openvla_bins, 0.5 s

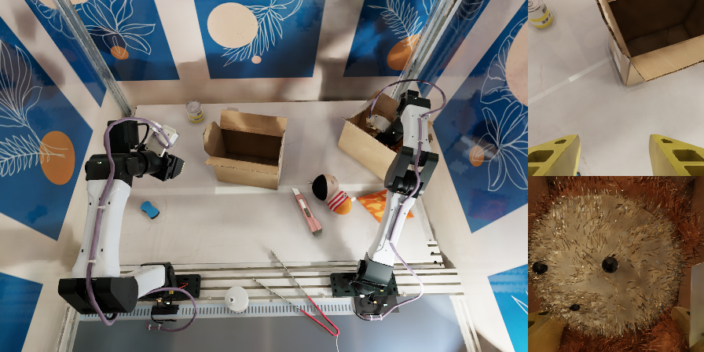R 432 -111 1120, -12 39 92, 71 -62 35, 67. L -255 -45 845, 33 -12 94, 88 41 -26, 42. Camera 998, -1 -50 -87

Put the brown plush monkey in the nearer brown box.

135 137 143 128 129 127 184 128 128 128 128 128 128 116
